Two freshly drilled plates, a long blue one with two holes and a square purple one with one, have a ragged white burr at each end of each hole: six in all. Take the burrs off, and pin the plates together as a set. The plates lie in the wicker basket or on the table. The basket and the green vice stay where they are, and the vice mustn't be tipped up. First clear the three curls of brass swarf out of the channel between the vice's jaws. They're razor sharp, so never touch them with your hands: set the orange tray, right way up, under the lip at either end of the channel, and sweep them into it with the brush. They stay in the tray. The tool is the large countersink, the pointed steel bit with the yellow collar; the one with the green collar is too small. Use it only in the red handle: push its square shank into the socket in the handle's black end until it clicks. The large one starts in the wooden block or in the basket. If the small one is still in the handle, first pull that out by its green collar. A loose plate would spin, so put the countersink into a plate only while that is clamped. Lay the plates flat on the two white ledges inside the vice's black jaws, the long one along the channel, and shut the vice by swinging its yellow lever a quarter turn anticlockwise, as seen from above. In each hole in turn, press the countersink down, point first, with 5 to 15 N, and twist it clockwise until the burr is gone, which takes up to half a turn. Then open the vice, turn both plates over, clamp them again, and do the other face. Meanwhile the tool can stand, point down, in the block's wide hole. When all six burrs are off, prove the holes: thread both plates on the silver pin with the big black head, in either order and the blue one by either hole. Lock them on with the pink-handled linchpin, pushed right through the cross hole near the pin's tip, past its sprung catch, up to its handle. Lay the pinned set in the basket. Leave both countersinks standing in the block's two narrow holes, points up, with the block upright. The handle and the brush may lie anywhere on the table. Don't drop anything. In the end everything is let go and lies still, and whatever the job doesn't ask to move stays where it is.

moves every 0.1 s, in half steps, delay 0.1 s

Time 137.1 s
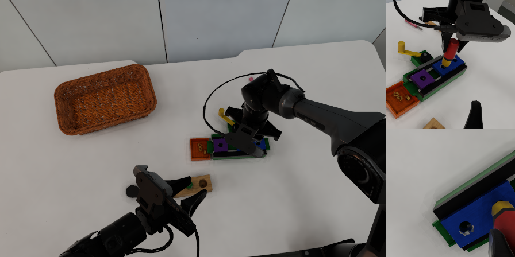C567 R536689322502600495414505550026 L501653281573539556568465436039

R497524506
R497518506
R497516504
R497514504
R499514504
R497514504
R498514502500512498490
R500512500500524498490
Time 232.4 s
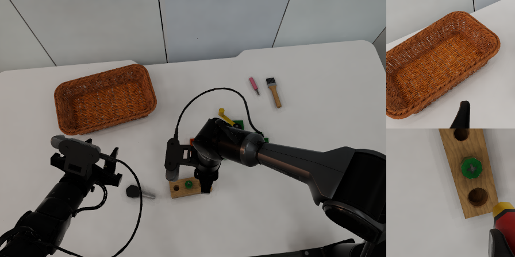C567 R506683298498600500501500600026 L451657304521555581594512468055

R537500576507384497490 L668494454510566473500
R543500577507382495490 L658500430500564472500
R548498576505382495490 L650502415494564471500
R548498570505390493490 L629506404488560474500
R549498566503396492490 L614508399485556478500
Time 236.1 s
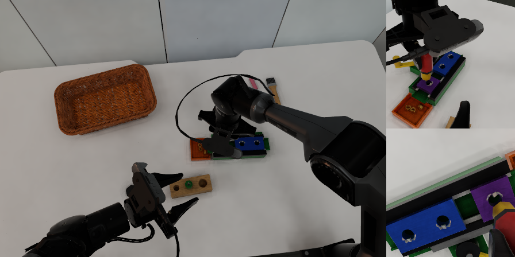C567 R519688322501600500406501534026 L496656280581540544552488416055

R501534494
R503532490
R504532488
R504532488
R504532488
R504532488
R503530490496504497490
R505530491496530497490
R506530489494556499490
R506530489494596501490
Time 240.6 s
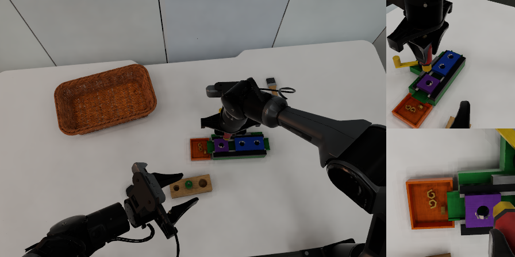C567 R522684323501600504598498520026 L496656280581540544552488416055

R521496497501376492490
R521496497501376492490
R519496495501376492490
R521496495499376492490
R523496495499376494490
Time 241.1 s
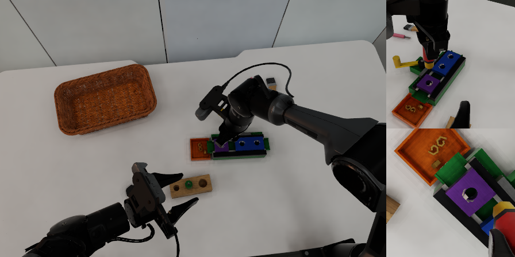C567 R525685323501600504548496587026 L496656280581540544552488416055

R523496493499376494490
R525496494497376493490
R525496492497376493490
R527496494497376493490
R529496492497376493490
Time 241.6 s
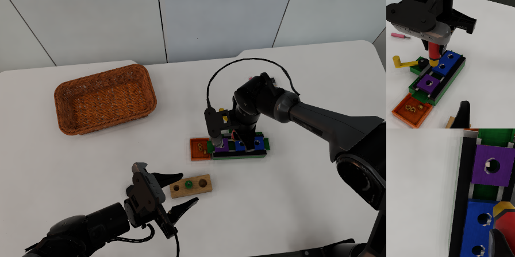C567 R529685323500600502473498596026 L496656280581540544552488416055

R529496492495384495490
R529496492495390495490
R523496495497420495490
R515496494496448497490
R509496495498476498490
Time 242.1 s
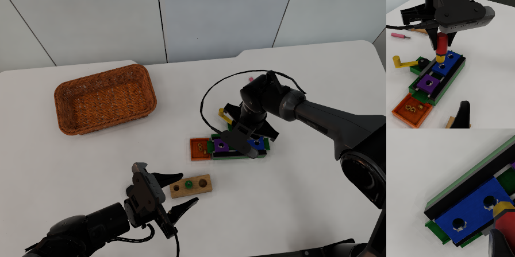C567 R534685322500600500416500554026 L496656280581540544552488416055

R507496495498490498490
R505496495
R505494495
R505494493
R505496495
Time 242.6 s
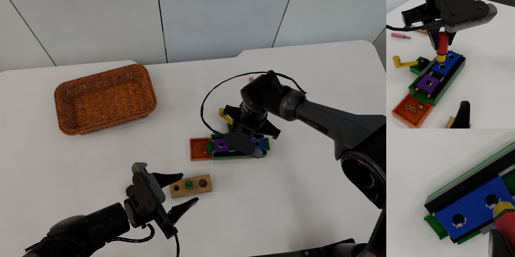C567 R534685322501600500412501548026 L496656280581540544552488416055

R505496495
R503498496
hold
hold
hold
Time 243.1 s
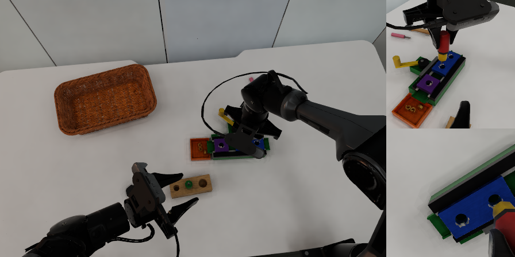C567 R535684322501600499412502548026 L496656280581540544552488416055

hold
R500502500
R502502498
R502506498
R502508500
R499510504
R497514506
R497518508
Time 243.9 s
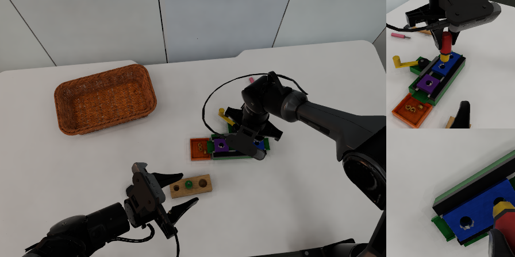C567 R535685321502600498412503548026 L496656280581540544552488416055

R495524507
R495530507
R495534507
R495534509
R495534509
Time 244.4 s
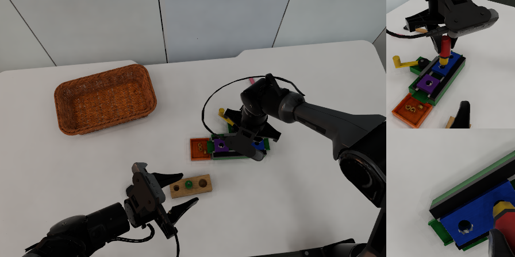C567 R535689321502600499412502547026 L496656280581540544552488416055

R497528510
R497522508
R497516506
R497514504
R497514504
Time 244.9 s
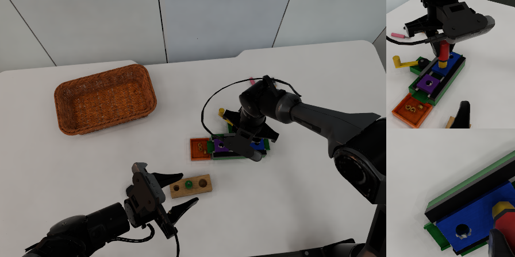C567 R535691322502600499412502547026 L496656280581540544552488416055

R499514504
R500512502498506500490
R500510500498508500490
R500510498498538500490
R500508498498566502490
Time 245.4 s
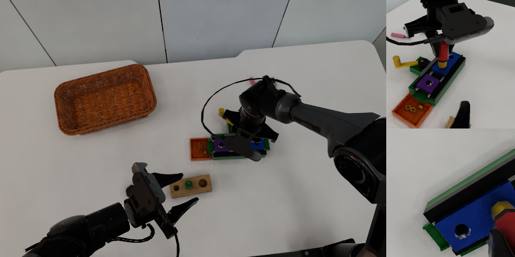C567 R535691322502600499413502550026 L496656280581540544552488416055

R500508498496604501490
R501508496495630503490
R501508496495648503490
R501508496497654504490
R498508498497656506490
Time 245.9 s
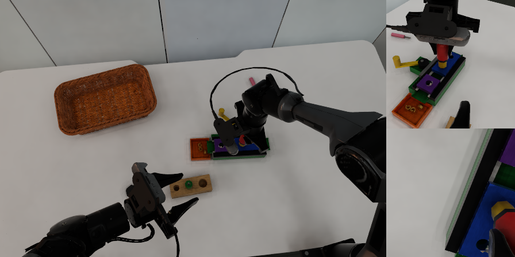C567 R535691322501600498480502598026 L496656280581540544552488416055

R498508498497658506490
R496508497497658506490
R494508497497658506490
R494508499499656504490
R494508499499654504490
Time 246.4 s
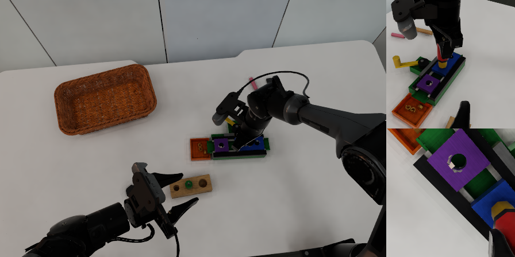C567 R534691321499600498570503572026 L496656280581540544552488416055

R494508499499652504490
R494508501499650504490
R494508501499648504490
R496508501499646504490
R497508504501642504490
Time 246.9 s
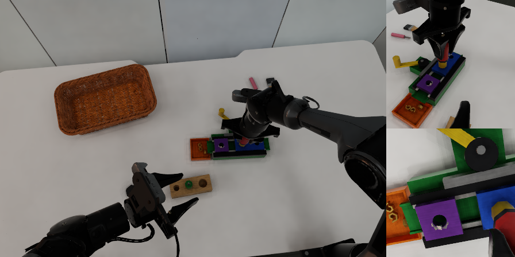C567 R534691321498600499597502474026 L496656280581540544552488416055

R497508504501640504490
R497508504502626502490
R498508502500614502490
R500508502500578502490
R500508502500546500490
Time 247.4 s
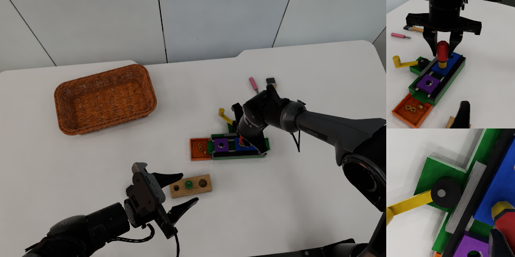C567 R533691322498600502540503408026 L496656280581540544552488416056

R500502502500520498490
R500498500500508498490
R500480500
R500464500
R498454502500494498490
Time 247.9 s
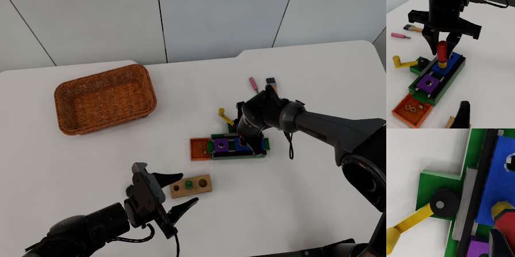C567 R534691321499600502526502404026 L496656280581540544552488416056

R497444504500488498490
R491450507502458498490
R486460510505432497490
R480472511505404495490
R476476513505388495490
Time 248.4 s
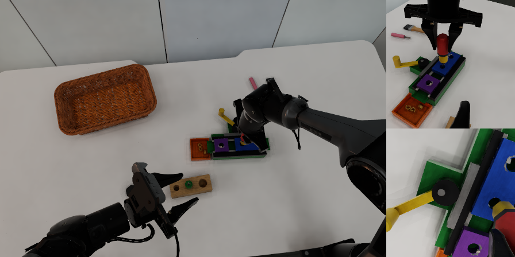C567 R533686322500600501547501412026 L496656280581540544552488416056

R474480510505378495490
R475484508505374493490
R475486506503374492490
R473486506503374492490
R473486504503374492490
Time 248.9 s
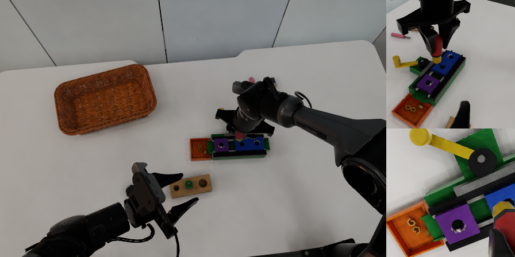C567 R530685323501600503596499474026 L496656280581540544552488416056

R473486504503374492490
R473486502503374492490
R473486502503374494490
R474484500503374494490
R476484499501374494490
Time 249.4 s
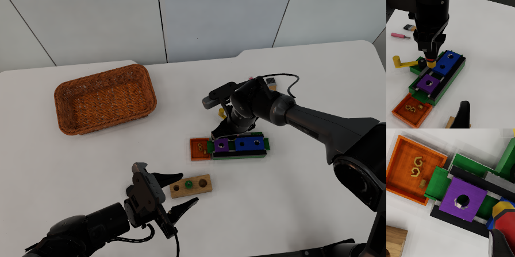C567 R526686323502600504578497562026 L496656280581540544552488416056

R476484499501374494490
R478486497501374494490
R478486497501372496490
R480486497499374496490
R482484497499374496490
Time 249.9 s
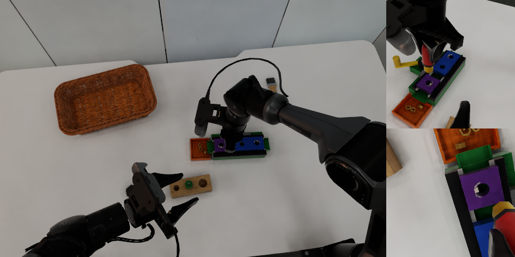C567 R523686323501600502503498600026 L496656280581540544552488416056

R482484495499374496490
R484484496499374496490
R484484496499374496490
R486486496497374495490
R488486498497374495490
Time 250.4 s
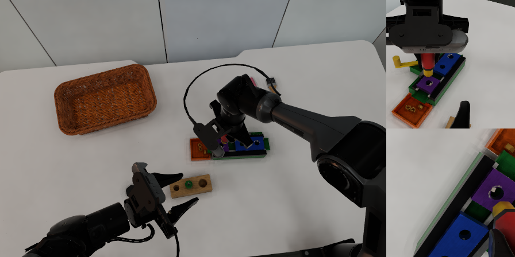C567 R521686322501600500433501574026 L496656280581540544552488416056

R490486499496414497490
R492484499498452500490
R494484499500484500490
R494484499502494500490
R492484499
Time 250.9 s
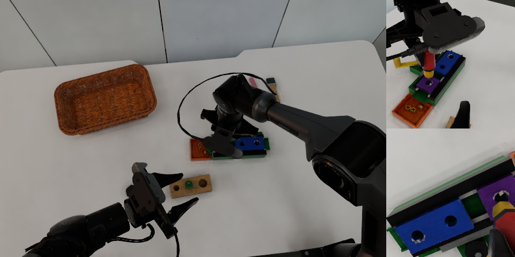C567 R521686322502600498408503538026 L496656280581540544552488416056

R492484499
R494484501
R496488501
R498490502
R500492502
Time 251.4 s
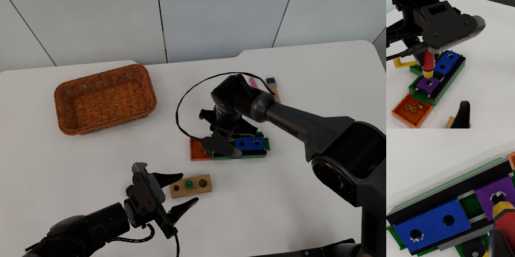C567 R520685322503600498407503537026 L496656280581540544552488416056

R500494502
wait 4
R500504500
R500506500
R500512500
R498520502498500502490
R498526502
R498534502
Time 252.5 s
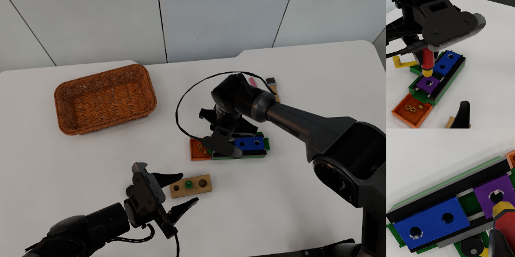C567 R520685322502600499407503536026 L496656280581540544552488416056

R496538501
R496540499
R498540498
R501538496
R503534494
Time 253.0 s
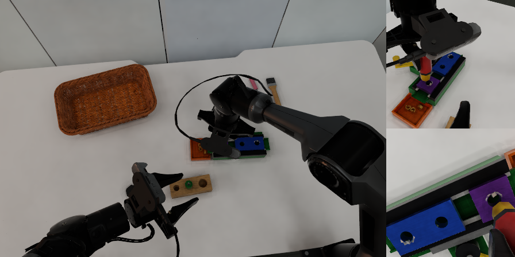C567 R519688323501600500406501535026 L496656280581540544552488416056

R505532493
R507532491494502497490
R507532491494502497490
R505532491
R505530491
R505528491496514497490
R505528491494528499490
R505528491494570501490
R505528491494604501490
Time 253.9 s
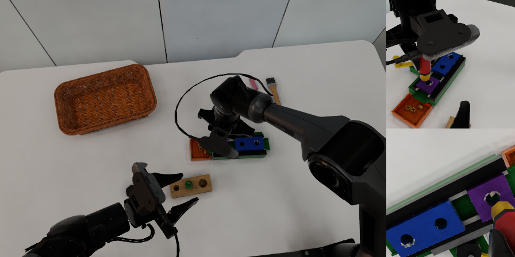C567 R519688323501600500410501543026 L496656280581540544552488416056

R506528489492636503490
R506528489492650503490
R504528488491656505490
R502528488491658505490
R502528488492660503490
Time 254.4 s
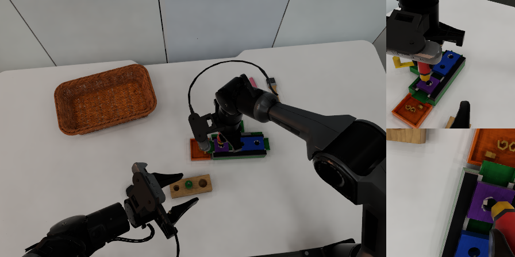C567 R519688322498600500489500599026 L496656280581540544552488416056

R499528490492660503490
R499528490493658503490
R499528490493658503490
R499528492493656503490
R499528492493654503490
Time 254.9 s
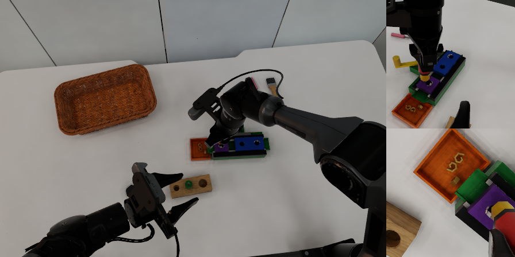C567 R519688322496600501577502564026 L496656280581540544552488416056

R501528492493652503490
R501528492493650503490
R501528492493648503490
R501528492494646501490
R503528492494638499490
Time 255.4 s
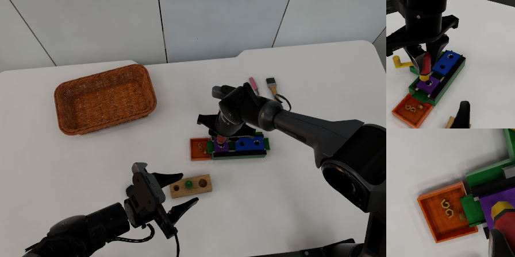C567 R518688322496600503593505464026 L496656280581540544552488416056

R503528492494634499490
R505528493494602499490
R505528491494572497490
R505526491495538495490
R505524491495518495490
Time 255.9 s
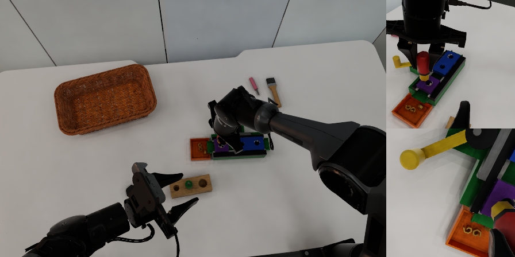C567 R517688322497600505541506409026 L496656280581540544552488416056

R505510491495506495490
R505496491495502495490
R505480491495498495490
R505466491495496495490
R511466496497472493490
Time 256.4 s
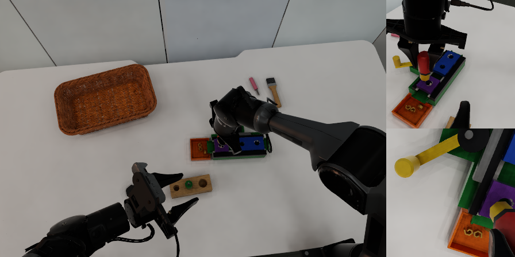C567 R519688321499600503540503408026 L496656280581540544552488416056

R511466506501450494490
R514470514503418494490
R519474519505396495490
R525478522505384495490
R530482518503378492490
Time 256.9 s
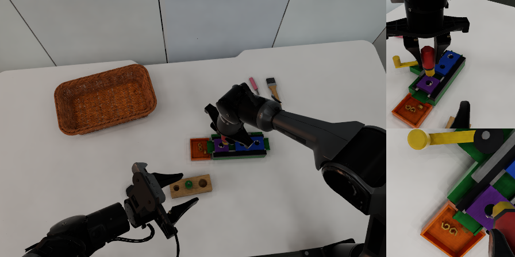C567 R521686322502600503582500443026 L496656280581540544552488416056

R530486515503376492490
R531486511503376492490
R531486509503376492490
R531484511503376494490
R531484509503374494490
